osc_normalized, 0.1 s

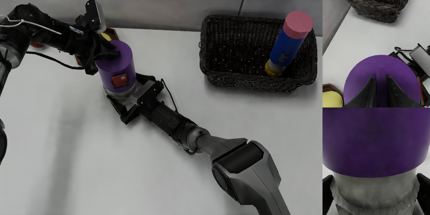R 482 119 31, 60 79 -13, 80 -60 -1, 89. L 488 132 192, 22 -67 -71, -95 -32 1, 11. Camera 16 -16 951, 41 3 -91, 7 -100 0

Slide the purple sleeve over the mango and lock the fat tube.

[0.000, 0.000, 0.000, 0.000, 0.000, 0.000, -0.54, 0.000, 0.000, 0.000, 0.000, 0.000, 0.000, 1.00]
